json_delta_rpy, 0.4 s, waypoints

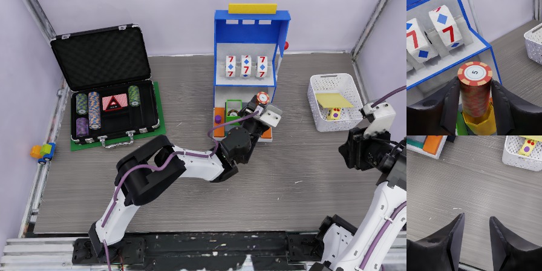R 197 -336 250, 79 21 -57, 26 -97 0, 30. L 375 -141 200, 88 -44 16, -38 -87 -30, 39. Camera -168 15 970, 49 1 -87, -1 -100 -2

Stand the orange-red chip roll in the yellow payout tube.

{"right": {"rotation": {"roll": 0.0, "pitch": 0.0, "yaw": -0.1}}, "left": {"position": {"x": 2.9, "y": 5.0, "z": -9.0}, "rotation": {"roll": -6.1, "pitch": 3.4, "yaw": 0.1}, "grip": 0.00}}
